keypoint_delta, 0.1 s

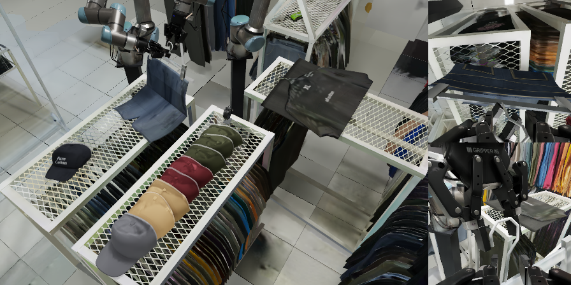R -261 1019 1419, 86 49 17, 23 -7 -97, 30. L -240 989 1439, -34 85 -40, 76 0 -65, 45. Camera 1309, -2 77 63, 100 3 0

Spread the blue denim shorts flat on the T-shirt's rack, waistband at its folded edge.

R504503501508498471494503529 L500500500470499525528499476
